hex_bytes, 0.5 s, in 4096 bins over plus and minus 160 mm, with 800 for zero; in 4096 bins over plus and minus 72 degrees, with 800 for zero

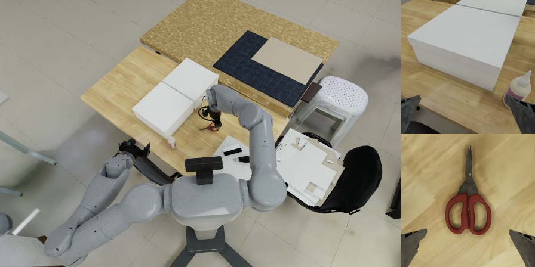R 64 1204 710, 0 100 0, -24 0 97, 81. L -315 1089 520, 17 58 80, 98 -1 -21, 83. Camera 1267, -1 89 47, 100 2 0

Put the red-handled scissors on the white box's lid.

7E37F4A6F80A7F380F002800800800800800800000
